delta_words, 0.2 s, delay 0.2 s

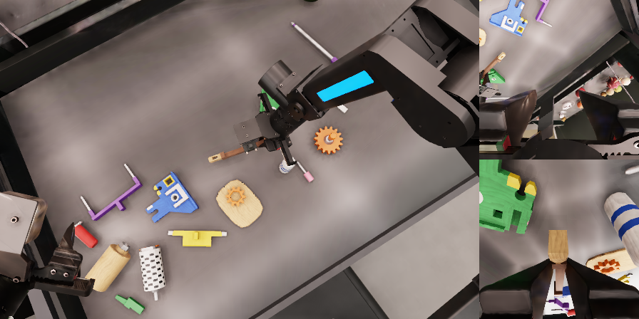R 47 708 181, -38 91 -18, 33 -5 -94, 13. L -251 392 -8, -9 79 61, -93 -29 24, 58. Camera 767, -1 98 19, 100 1 0

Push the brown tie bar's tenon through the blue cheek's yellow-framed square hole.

R right 2 down 4 near 8 tipnear 1 ccw 16 tipleft 8 close 13 L left 11 down 123 away 35 tipnear 8 cw 18 tipright 5 close 1
